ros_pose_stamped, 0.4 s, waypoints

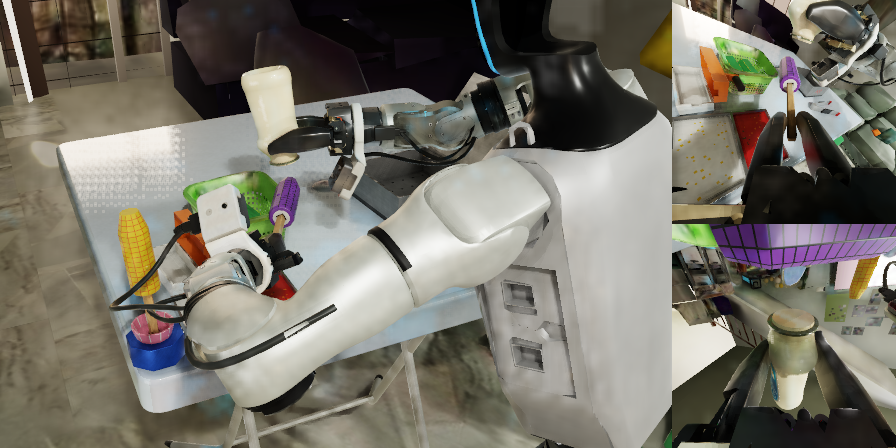R 394 -39 200, 68 73 -3, -73 68 12, 44. L 309 62 112, 44 -86 -26, -74 -51 44, 9. Camera -261 594 571, 58 -66 -48, -75 -66 0
right_pose: {position: {x: 0.3936, y: -0.0394, z: 0.1995}, orientation: {x: -0.248, y: 0.673, z: 0.317, w: 0.620}}
right_gripper: {position: 0.0439}
left_pose: {position: {x: 0.3086, y: 0.0619, z: 0.1123}, orientation: {x: 0.756, y: -0.243, z: 0.432, w: 0.429}}
left_gripper: {position: 0.0088}

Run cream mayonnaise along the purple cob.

right_pose: {position: {x: 0.4132, y: -0.0675, z: 0.1976}, orientation: {x: -0.242, y: 0.680, z: 0.316, w: 0.616}}
right_gripper: {position: 0.0000}
left_pose: {position: {x: 0.3087, y: 0.0620, z: 0.1122}, orientation: {x: 0.756, y: -0.242, z: 0.432, w: 0.428}}
left_gripper: {position: 0.0000}
